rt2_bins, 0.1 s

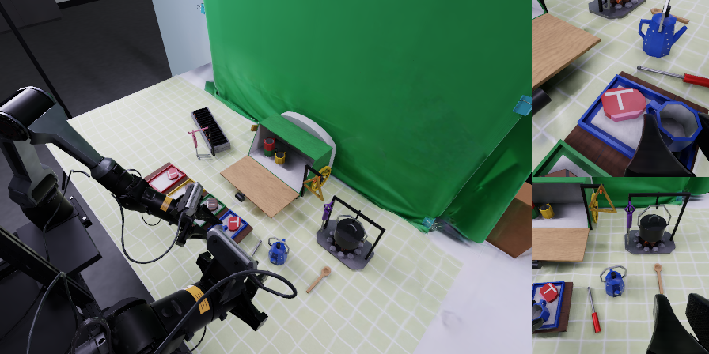R 251 -289 218, 83 2 -56, 3 -100 1, 20. L 288 -76 55, 52 -67 -53, -79 -61 0, 35. Camera 125 -444 698, 45 48 -75, 74 -68 0

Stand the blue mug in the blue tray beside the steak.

0 128 128 128 128 128 128 203 128 128 128 128 128 128 141
